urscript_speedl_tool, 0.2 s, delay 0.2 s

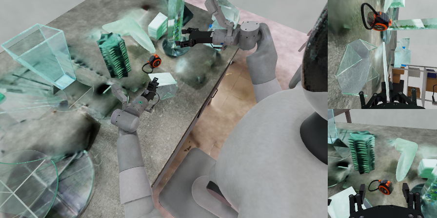R 77 465 609, -88 29 37, 38 -2 92, 71. L -34 608 464, 39 33 86, 14 -94 30, 4. Camera 711, 0 87 49, 100 0 0

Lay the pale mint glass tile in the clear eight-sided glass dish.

speedl(in_tool([0.000, 0.000, 0.000, 0.00, 0.00, 0.00]), a=5) # right
rq_move(0) # right
speedl(in_tool([0.005, 0.010, 0.013, 0.00, 0.00, 0.00]), a=5) # left
rq_move(255) # left
